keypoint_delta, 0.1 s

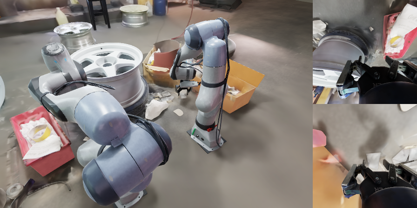R 228 903 1113, 0 100 0, -99 0 -13, 71. L -425 547 666, -23 90 37, -85 0 -53, 88. Camera 922, 0 67 74, 100 0 0

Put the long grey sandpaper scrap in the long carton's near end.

R502506499496499502505500500
